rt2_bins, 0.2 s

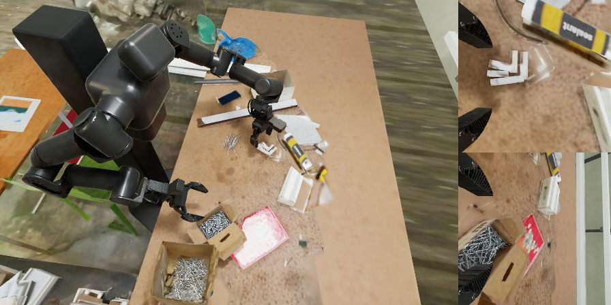R 275 -216 140, 82 14 -55, 15 -99 -3, 105. L 439 216 72, 14 -7 -99, -48 -88 -1, 96. Camera 448 -538 1126, -13 52 -85, 97 24 0

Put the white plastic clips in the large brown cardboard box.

0 128 128 128 128 128 128 0 138 127 120 133 142 137 22
